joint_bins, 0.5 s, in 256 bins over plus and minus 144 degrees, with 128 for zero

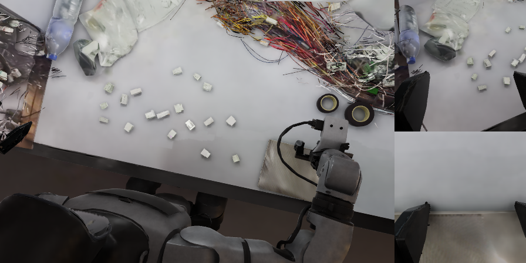R joints -15 -73 7 13 67 71 9, 211 -363 12, 21 -1 -98, -7 -100 0, 80. L joints 39 64 106 -37 -61 86 -57, 161 286 246, 77 -27 -58, -33 -94 0, 80. Camera 188 -175 713, 2 16 -99, 18 -97 -16

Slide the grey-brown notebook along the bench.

143 128 116 122 136 127 121 255 128 128 128 128 128 128 128 255
